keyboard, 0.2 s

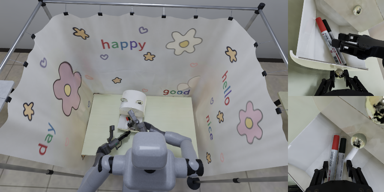R -102 1371 486, -41 79 46, 81 9 58, 40. L -119 1380 403, 62 43 66, 63 -77 -10, 21. Camera 1427, 1 87 49, 100 -1 0

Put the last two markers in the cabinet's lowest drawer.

R> a1 s1 L> x8
